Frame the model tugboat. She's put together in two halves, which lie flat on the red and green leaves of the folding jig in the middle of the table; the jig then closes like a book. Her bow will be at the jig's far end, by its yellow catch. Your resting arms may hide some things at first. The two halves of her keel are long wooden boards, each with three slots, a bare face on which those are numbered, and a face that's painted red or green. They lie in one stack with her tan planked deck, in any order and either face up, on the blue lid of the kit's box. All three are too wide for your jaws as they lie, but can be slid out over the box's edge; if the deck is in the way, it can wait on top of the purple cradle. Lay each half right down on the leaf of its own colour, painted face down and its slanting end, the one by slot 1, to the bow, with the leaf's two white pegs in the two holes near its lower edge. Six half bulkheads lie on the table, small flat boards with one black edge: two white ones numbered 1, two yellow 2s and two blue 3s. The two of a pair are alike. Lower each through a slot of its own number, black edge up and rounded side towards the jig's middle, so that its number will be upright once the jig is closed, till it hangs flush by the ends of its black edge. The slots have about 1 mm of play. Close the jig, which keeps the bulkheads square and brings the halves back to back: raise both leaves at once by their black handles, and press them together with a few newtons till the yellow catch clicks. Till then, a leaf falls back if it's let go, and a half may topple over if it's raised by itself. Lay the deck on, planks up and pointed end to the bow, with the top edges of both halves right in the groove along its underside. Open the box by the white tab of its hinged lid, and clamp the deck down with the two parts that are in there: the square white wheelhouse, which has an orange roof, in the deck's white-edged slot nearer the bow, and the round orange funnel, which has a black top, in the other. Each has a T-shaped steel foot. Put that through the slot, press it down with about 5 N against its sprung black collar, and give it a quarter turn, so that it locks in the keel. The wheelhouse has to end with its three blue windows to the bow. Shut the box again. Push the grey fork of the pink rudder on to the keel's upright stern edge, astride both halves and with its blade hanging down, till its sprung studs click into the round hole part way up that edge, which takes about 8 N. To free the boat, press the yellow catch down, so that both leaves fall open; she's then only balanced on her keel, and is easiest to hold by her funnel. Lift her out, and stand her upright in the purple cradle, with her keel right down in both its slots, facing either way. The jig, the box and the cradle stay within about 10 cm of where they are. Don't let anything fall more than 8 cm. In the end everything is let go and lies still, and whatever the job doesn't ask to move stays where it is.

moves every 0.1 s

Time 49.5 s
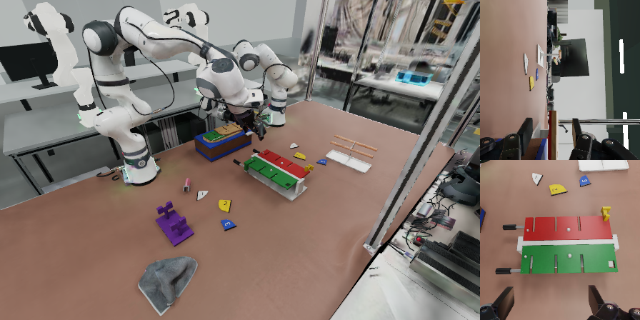C535 R516616461532589532570501428084e386522479 L512661600581500442500400500047e508561620

L499501501500500500460
L499501501500500500460
L499500501500500500460
L499501501500500500470
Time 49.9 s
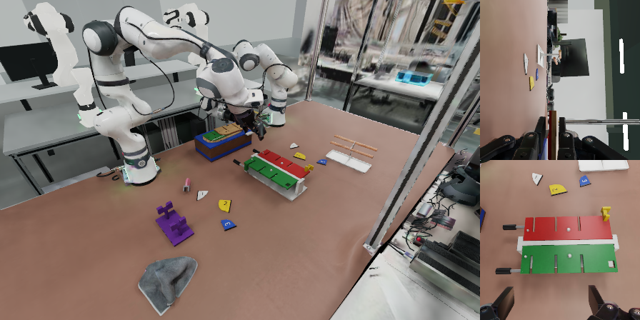C535 R516616461532589532570501428084e386522479 L512661600581500442500400500013e508561620

L499501501500500500485
L499501500500500500491
L499501500500500500492
L499501500500500500492
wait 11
L501492500
L501484500
L501472501500498501492
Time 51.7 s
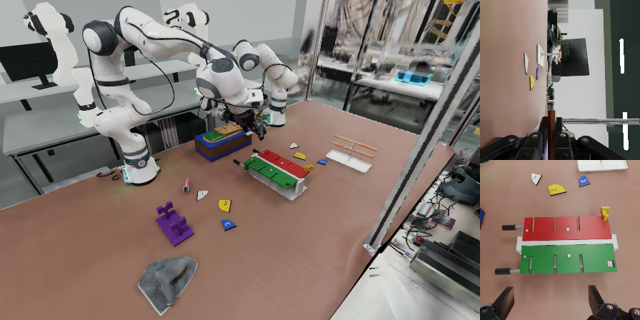C535 R516616461532589531569501428084e386522479 L512661600581500441500400500009e509560621

L501461502499497503492
L502451507497490510492
L506445512495483517492
L508440518492473527492
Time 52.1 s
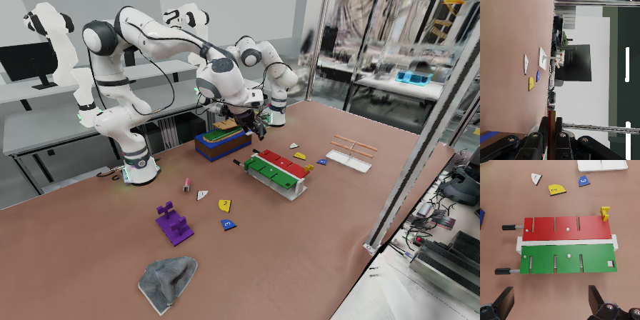C535 R516616461532589531569501428084e386522479 L509653602585506447510401503009e514553623

L509439522489465536492
L506440521487458541492
L504440519486454542492
L503441510486450540492
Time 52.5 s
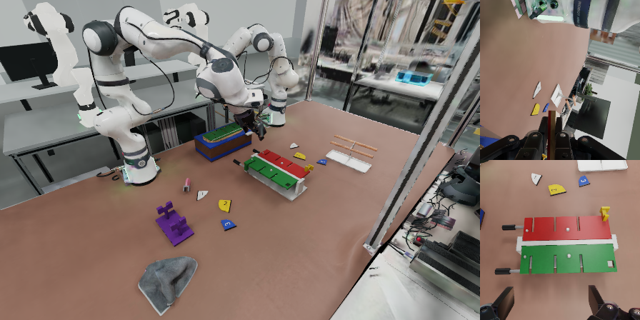C535 R516616461532589531569501428084e386522479 L508638608591537480541412524009e531536627

L503444504488447537492
L505447494491444533492
L507450486495443531492
L510454478500442528492
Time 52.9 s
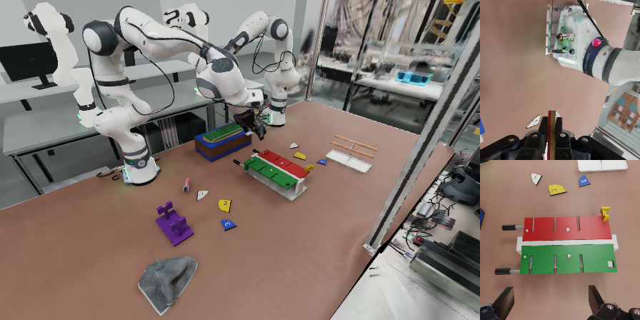C535 R516616461532589531569500428084e386522479 L507622604572566521547431555009e550525635

L511456473503443527492
L512460468507444525492
L511462465510445525492
L510465462513447526492
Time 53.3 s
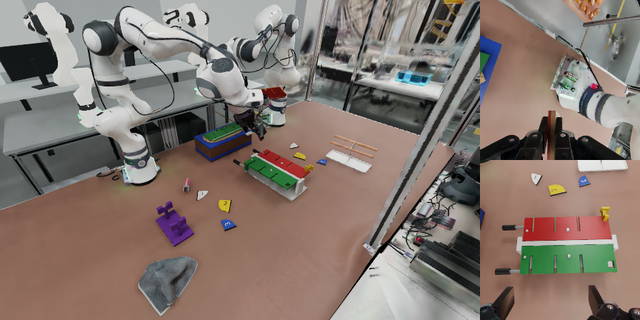C535 R516616461532589531569500428084e386522479 L511611592531578555529437572009e561522639

L509466459515449527492
L507468455517451528492
L506469452517453529492
L504471448518455530492
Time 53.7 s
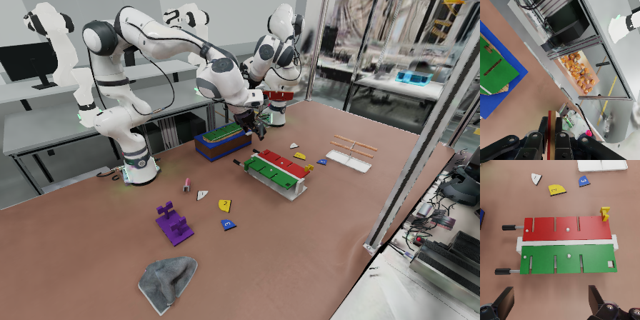C535 R516616461532589531569500428084e386522479 L515603577477570567509433574009e568522635

L502474444519457530492
L501479439519459530492
L501483435519460530492
L503488430518461529492
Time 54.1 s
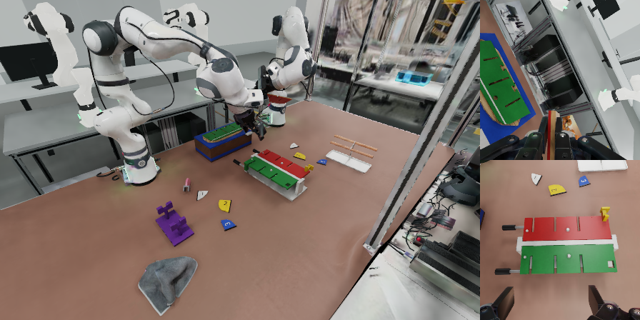C535 R516616461532589531569500428084e386522479 L516599558432547556501424565009e572524627

L505492427518461527492
L509498424518461525492
L513503423518461524492
L518509424518462522492
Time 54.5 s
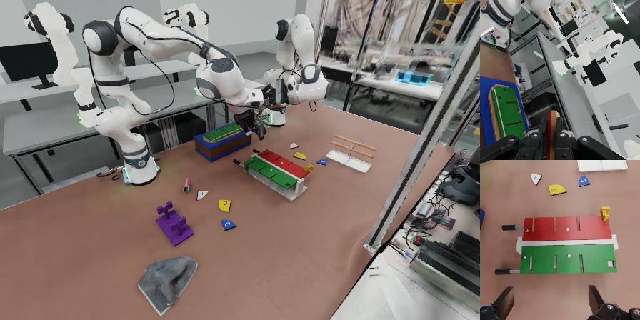C535 R516616461532589531569500428084e386522479 L519600535407521530498415553009e577528616

L523513426518462521492
L529519428518462519492
L533523430518463518492
L540528435518463517492
